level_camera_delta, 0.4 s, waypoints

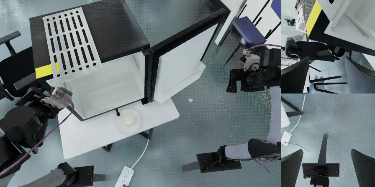R 452 654 371, -5 88 48, 100 1 9, 87. L -348 495 259, -16 21 97, 57 82 -8, 64. Camera 965, 0 88 47, 100 0 0

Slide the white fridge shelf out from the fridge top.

L561474481514508540489
